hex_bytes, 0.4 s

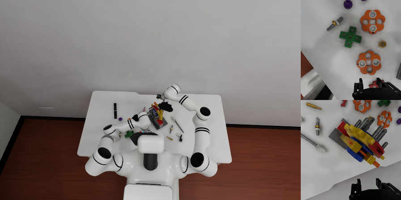R 62 1145 671, -17 91 37, -93 -27 24, 42. L -58 1287 430, -1 100 0, 61 0 79, 41. Camera 1373, -1 87 50, 100 2 0

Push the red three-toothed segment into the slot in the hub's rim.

7FC7ED7F980B8047FF4EA6A68D189B8077F572A599
